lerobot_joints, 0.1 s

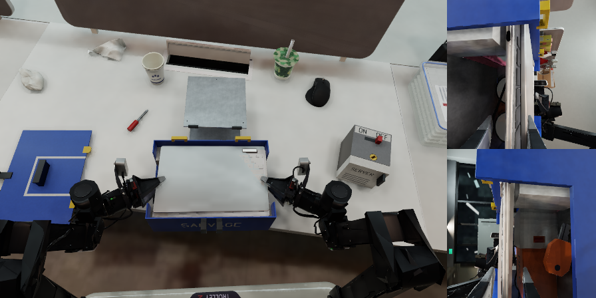R joints 2 99 19 67 -56 76, 322 -150 101, 52 85 -12, -1 -14 -99, 23. L joints -2 98 23 61 58 -74, 328 137 99, 47 -87 -12, 1 -13 99, 33. Camera 4 8 850, 49 -5 -87, -4 -100 4
{"right_j1.pos": 1.7, "right_j2.pos": 98.7, "right_j3.pos": 19.2, "right_j4.pos": 67.1, "right_j5.pos": -56.4, "right_j6.pos": 75.8, "right_grip.pos": 27, "left_j1.pos": -2.1, "left_j2.pos": 98.2, "left_j3.pos": 23.1, "left_j4.pos": 61.1, "left_j5.pos": 58.2, "left_j6.pos": -73.7, "left_grip.pos": 38}

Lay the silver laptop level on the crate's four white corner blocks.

{"right_j1.pos": 1.7, "right_j2.pos": 98.7, "right_j3.pos": 19.2, "right_j4.pos": 67.1, "right_j5.pos": -56.4, "right_j6.pos": 75.8, "right_grip.pos": 26, "left_j1.pos": -1.7, "left_j2.pos": 98.1, "left_j3.pos": 23.0, "left_j4.pos": 61.9, "left_j5.pos": 58.2, "left_j6.pos": -73.6, "left_grip.pos": 37}
